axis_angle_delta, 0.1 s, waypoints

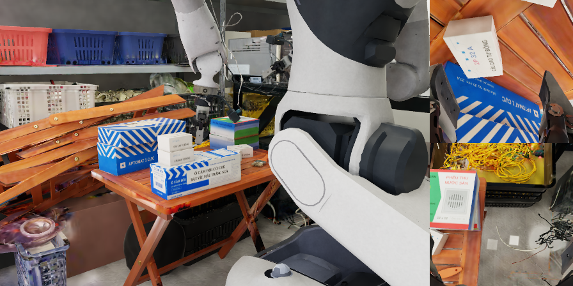R 461 -256 268, 81 9 -57, 11 -99 1, 126. L 418 119 84, 8 11 -99, -81 58 0, 81. Camera -499 786 334, 76 -61 -22, -62 -78 0

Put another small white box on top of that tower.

left position: 1.2 -1.4 -1.4; rotation: 0.00 -0.01 1.00 3.0; gripper: 7.8
